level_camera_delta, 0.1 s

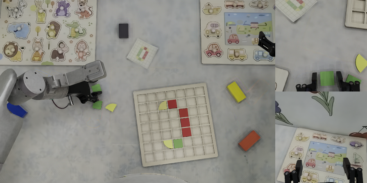R 352 817 304, -20 55 81, 97 1 24, 71. L -127 988 202, 54 82 19, 32 0 -95, 33. Camera 1019, 0 98 19, 100 0 0

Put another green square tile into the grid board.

L500513499500500500501
